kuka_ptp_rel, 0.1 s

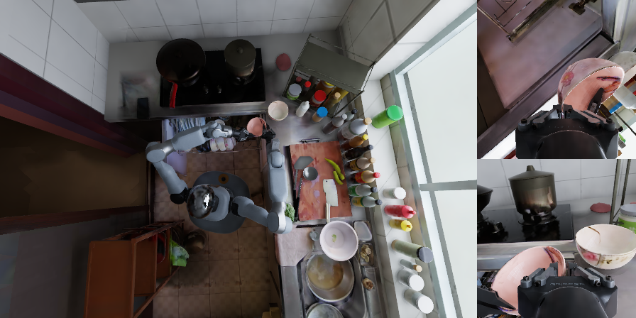R joints -58 -51 29 112 143 -15 -7, 558 -260 73, 84 33 -43, 31 -94 -10, 17. L joints 105 68 -93 -91 94 -8 -33, 469 -207 62, 20 -83 -52, 82 -15 55, 4. Camera 62 -198 1366, 18 5 -98, 20 -98 -1

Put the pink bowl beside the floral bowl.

R: PTP_REL {A1 0.04, A2 -0.03, A3 -0.04, A4 -0.02, A5 0.04, A6 -0.07, A7 0.03}
R: GRIP(0.0)
L: GRIP(0.0)
